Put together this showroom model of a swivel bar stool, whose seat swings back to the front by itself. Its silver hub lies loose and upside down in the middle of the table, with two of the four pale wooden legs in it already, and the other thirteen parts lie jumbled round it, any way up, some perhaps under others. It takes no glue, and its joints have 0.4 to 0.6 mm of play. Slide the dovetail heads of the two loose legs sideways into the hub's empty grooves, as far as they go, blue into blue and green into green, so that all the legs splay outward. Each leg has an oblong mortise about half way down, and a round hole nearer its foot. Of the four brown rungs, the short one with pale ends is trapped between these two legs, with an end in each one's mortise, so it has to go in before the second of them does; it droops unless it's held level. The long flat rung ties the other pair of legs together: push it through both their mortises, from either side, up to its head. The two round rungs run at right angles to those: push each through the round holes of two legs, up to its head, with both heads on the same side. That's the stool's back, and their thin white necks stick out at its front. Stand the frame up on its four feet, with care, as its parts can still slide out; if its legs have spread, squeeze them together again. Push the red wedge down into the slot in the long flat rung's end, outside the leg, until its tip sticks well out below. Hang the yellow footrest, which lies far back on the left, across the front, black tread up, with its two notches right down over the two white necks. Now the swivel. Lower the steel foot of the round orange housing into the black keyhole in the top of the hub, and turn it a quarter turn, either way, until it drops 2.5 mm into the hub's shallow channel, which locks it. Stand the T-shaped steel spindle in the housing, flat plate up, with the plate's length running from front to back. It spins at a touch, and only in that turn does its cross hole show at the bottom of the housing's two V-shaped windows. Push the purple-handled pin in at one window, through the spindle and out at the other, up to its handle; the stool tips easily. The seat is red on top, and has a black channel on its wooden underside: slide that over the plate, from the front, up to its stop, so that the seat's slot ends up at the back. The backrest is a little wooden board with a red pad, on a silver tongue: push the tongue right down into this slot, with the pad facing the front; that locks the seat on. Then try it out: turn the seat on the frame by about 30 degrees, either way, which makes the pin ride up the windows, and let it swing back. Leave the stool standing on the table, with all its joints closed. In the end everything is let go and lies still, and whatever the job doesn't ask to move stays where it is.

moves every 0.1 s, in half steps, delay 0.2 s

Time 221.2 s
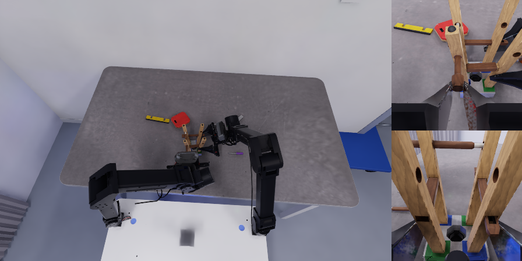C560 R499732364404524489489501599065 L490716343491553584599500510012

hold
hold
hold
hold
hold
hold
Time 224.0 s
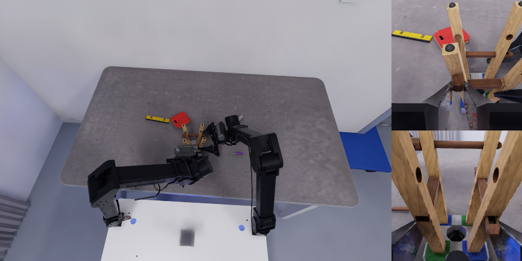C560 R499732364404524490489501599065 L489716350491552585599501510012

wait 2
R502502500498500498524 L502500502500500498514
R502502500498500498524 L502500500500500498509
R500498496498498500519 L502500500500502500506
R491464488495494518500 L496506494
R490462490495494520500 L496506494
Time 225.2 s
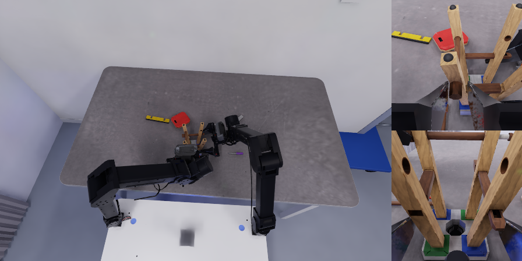C560 R500733365404527490490502599086 L489715351492552585599500510021

hold
hold
hold
R520494501 L502494490
R540490504 L503488482
R552490504500504496500 L503486476
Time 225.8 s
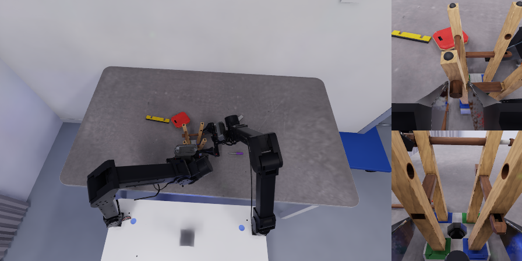C560 R500732364404526489489501599086 L489716351492552585600500510021

R554496498502504490500 L501484478
R558496491503506484488 L499486478
R563494487505506482488 L499486476
R569496479505504480481 L499490478500498500500
R573498469503504478487 L497494482
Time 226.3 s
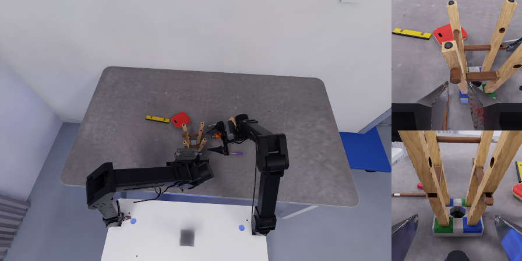C560 R512729365405531493493500600079 L490714345492553584600501508021

R563498467501502478493 L497496484
R554490462495504478486 L497498484500500498500
R552482452489506478486 L497498482
R546480452489506480492 L495500484500500496500
R526474453481512481500 L495508482498500498500
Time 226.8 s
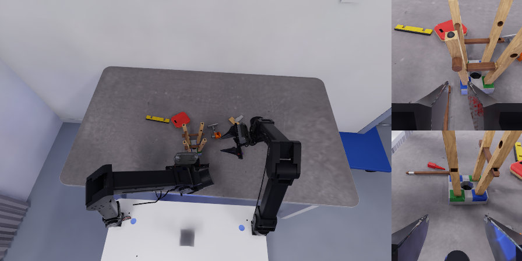C560 R527726358411545498497499600057 L490713340493554584600501508021

R506468450471518483500 L493512480496500498500
R490462454467524487487 L493522478492500498500
R482464461465528490487 L491526482488498499500
R474466467466530494481 L489536488486498499500
R471466473466530498486 L486542493484498499500
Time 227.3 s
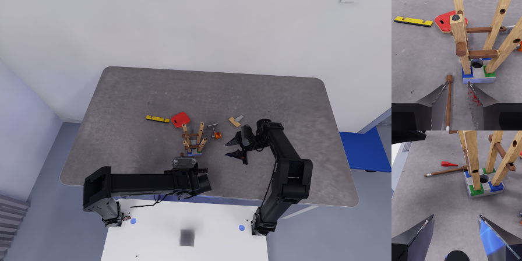C560 R531717347416554501510514598045 L489716336494557582600500507021

R469466475466530502492 L486548499482498499500
R467464475468532503500 L490548502480498497500
R467464475468532505500 L492550502480500497500
R467462477468530507500 L492552502482502499500
R469462475468528509500 L494550506484502499500
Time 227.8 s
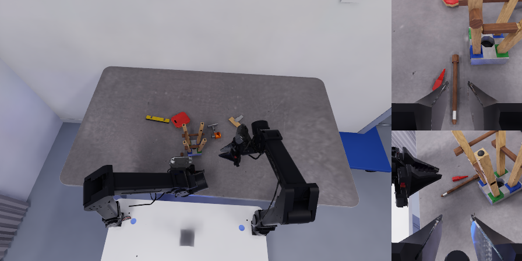C560 R523708339416555506531537587030 L485726335493569572600500509021

R469462471468528511500 L495548512488500499500
R481476485480520509500 L498528508494500500500
R483478487482516509500 L500520510
R483476485480514509500 L501516514
R481472483482514509500 L499518516
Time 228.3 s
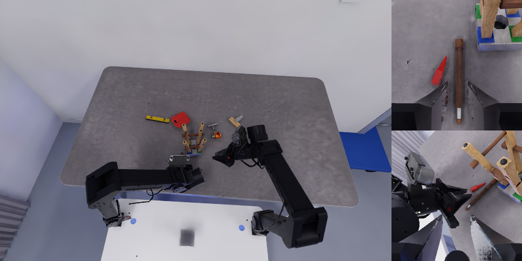C560 R516700332414550511542557570030 L483735337494576565600500509021

R488482493490510506500 L500512510
R492486494492508504500 L500508504
R492488492492508504500 L500504500
R492486492492508504500 L500504500
R494486494494506504500 L500504500
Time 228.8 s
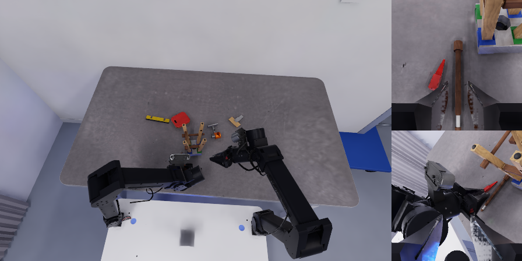C560 R512696328412546512544569558030 L483737339494576565600500509021

R494488496496506504500 L500504500
R494488494496506504500
R492486494494506504500
R494490500
R498496504
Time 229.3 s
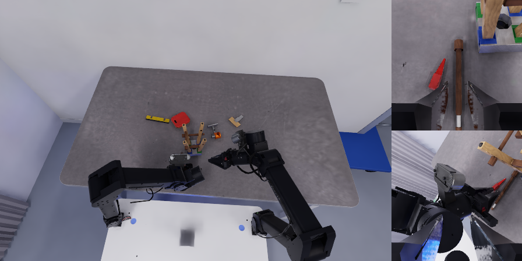C560 R511693325411544512544573552030 L483738339494576565600501509021

R500498506
R500498506
R500496506
R500496504
R500496504
R500498504
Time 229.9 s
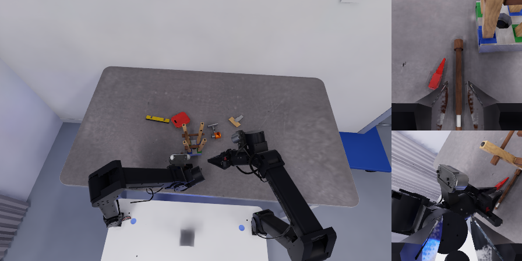C560 R510693325411544512544575550030 L483738338494576565600501508021

hold
hold
hold
hold
L498510510500500498500
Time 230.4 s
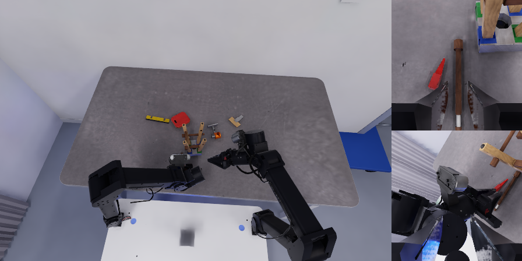C560 R510692325411544513544574551030 L483738338494576565600501508021

L499518518500502496500
L497524518
L501522514498502496500
L500518508
L500514508
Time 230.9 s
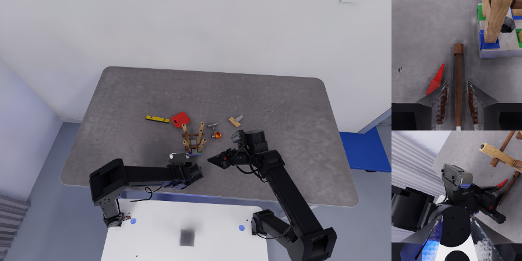C560 R510692325411544513544574551030 L483741342495575566600499509021

L500516508
L498516508
L498516508
L498512504
L500508500496502500479
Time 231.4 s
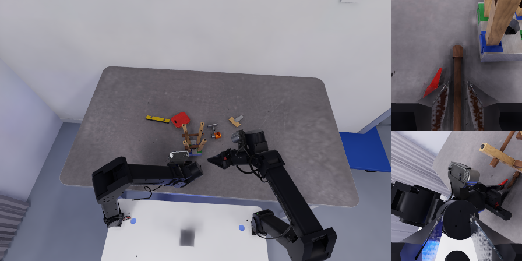C560 R510692325411544513544574551030 L483744344496575566600497509021

L500506498496502500479
L500506498496502500492
L500506498498502500494
L500506498498502500494
L500504496496502500494
